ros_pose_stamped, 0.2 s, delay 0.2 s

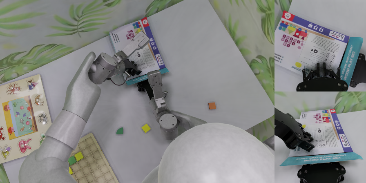R 430 -92 21, 91 -11 -41, -12 -99 0, 29. L 476 -65 51, 17 -49 -85, -95 -32 -1, 9. Camera 120 92 1124, 23 -11 -97, -44 -90 0
right_pose: {position: {x: 0.4302, y: -0.0922, z: 0.0207}, orientation: {x: 0.837, y: -0.050, z: 0.544, w: 0.031}}
right_gripper: {position: 0.0287}
left_pose: {position: {x: 0.4763, y: -0.0650, z: 0.0505}, orientation: {x: 0.780, y: -0.564, z: 0.221, w: 0.155}}
left_gripper: {position: 0.0086}

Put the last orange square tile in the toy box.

right_pose: {position: {x: 0.3806, y: -0.0907, z: 0.0310}, orientation: {x: 0.841, y: -0.034, z: 0.539, w: 0.022}}
right_gripper: {position: 0.0272}
left_pose: {position: {x: 0.4719, y: -0.0596, z: 0.0408}, orientation: {x: 0.786, y: -0.562, z: 0.210, w: 0.151}}
left_gripper: {position: 0.0098}
